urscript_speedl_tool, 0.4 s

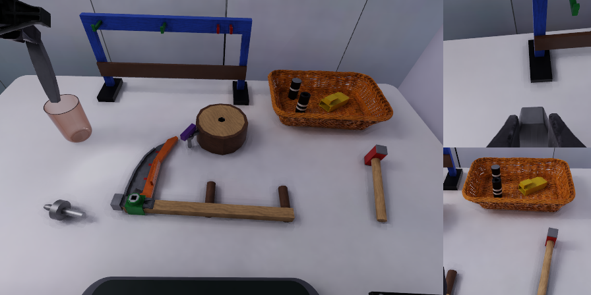R 281 165 129, 1 50 87, 100 -2 0, 100. L -327 193 415, -1 71 71, 100 2 -1, 19. Camera 439, 2 76 65, 100 -3 0

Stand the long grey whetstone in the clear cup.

speedl(in_tool([0.000, 0.000, 0.000, 0.00, 0.00, 0.00]), a=5) # right
rq_move(0) # right
speedl(in_tool([0.001, -0.001, 0.000, 0.01, 0.00, 0.01]), a=5) # left
rq_move(255) # left
